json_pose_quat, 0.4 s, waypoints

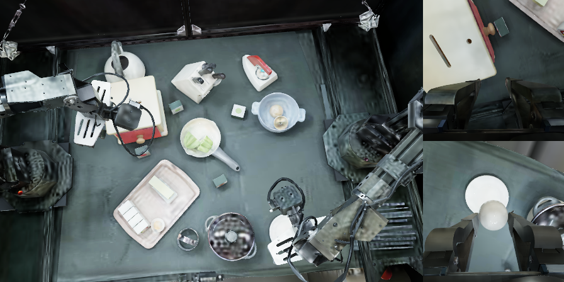R -233 -213 139, 1 -3 -100, -31 95 -3, 36. L 80 227 162, -1 0 -100, -97 25 1, 34. Camera -191 -25 909, 27 -2 -96, -9 -100 -1
{"right": {"position": [-0.233, -0.213, 0.139], "rotation": [0.003, -0.158, 0.987, -0.013], "gripper": 0.036}, "left": {"position": [0.080, 0.227, 0.162], "rotation": [0.003, 0.611, -0.792, -0.004], "gripper": 0.034}}

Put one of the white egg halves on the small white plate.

{"right": {"position": [-0.230, -0.218, 0.082], "rotation": [0.005, -0.158, 0.987, -0.017], "gripper": 0.000}, "left": {"position": [0.080, 0.226, 0.162], "rotation": [0.002, 0.611, -0.792, -0.005], "gripper": 0.033}}
